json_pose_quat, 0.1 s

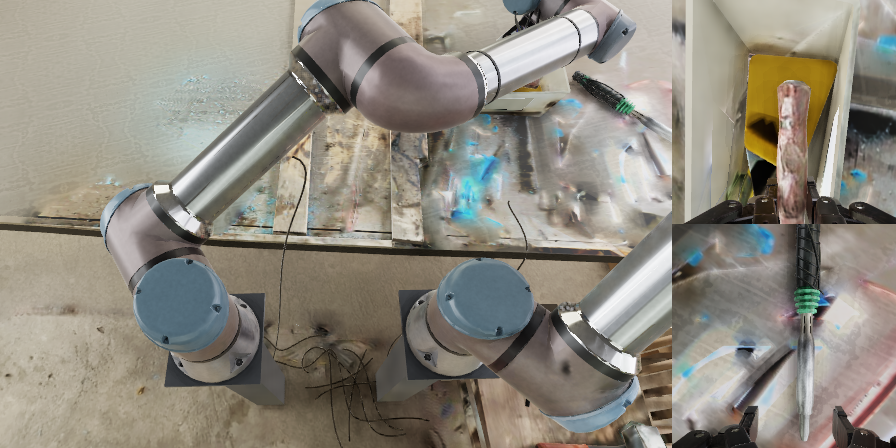R 447 -802 136, 0 1 -100, 66 -75 -1, 62. L 585 -419 76, -1 12 -99, -100 -6 0, 25. Camera -178 12 840, 45 -3 -89, -3 -100 2
{"right": {"position": [0.447, -0.802, 0.136], "rotation": [0.004, -0.935, -0.354, -0.001], "gripper": 0.062}, "left": {"position": [0.585, -0.419, 0.076], "rotation": [0.041, -0.726, 0.684, 0.046], "gripper": 0.025}}

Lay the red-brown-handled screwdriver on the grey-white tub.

{"right": {"rotation": [0.004, -0.935, -0.353, -0.001]}, "left": {"position": [0.585, -0.420, 0.068], "rotation": [0.044, -0.726, 0.685, 0.047], "gripper": 0.038}}
